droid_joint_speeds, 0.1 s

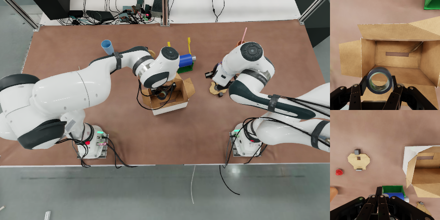R joints 39 -41 10 -157 -4 130 -143, 279 -249 299, 28 7 -96, -23 97 0, 1. L joints 44 -16 -109 -116 -15 112 -73, 202 34 236, -4 12 -99, 27 -95 -13, 57. Camera -151 9 1051, 30 1 -95, -1 -100 -1

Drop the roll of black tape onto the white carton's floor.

[0.00, 0.00, 0.00, 0.00, 0.00, 0.00, 0.00, 0.99, 0.21, -0.22, -0.25, -0.10, -0.24, 0.25, 0.15, 0.80]
